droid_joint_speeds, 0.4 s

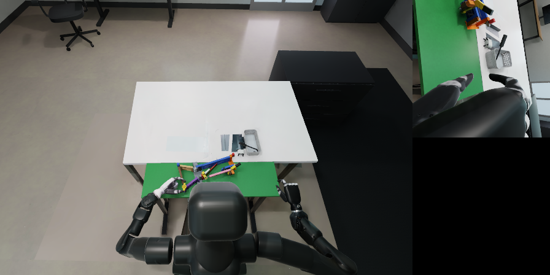R joints 26 -72 11 -30 -13 11 -44, 314 -377 172, 76 39 -52, 61 -14 78, 24, tips 2 91 167, 2 134 185, -10 96 122, -27 101 119, -48 106 117. L joints -9 40 -21 -1 -35 -2 -26, 357 146 78, -19 -98 -1, 98 -19 1, 54, tips -5 91 166, -4 160 173, 7 110 114, 24 113 115, 42 111 114. Camera -88 40 1249, 56 -3 -83, -4 -100 1

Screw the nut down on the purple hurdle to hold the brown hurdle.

[0.00, 0.00, 0.00, 0.00, 0.00, 0.00, 0.00, 0.72, 0.000, 0.000, 0.000, 0.000, 0.000, 0.000, 0.000, 0.000, 0.000, 0.000, 0.000, 0.000, 0.000, 0.000, 0.000, 0.58, -0.49, 0.12, -0.82, 0.56, 0.51, 1.34, 0.36, 0.000, 0.000, 0.000, 0.000, 0.000, 0.000, 0.000, 0.000, 0.000, 0.000, 0.000, 0.000, 0.000, 0.000, 0.000]
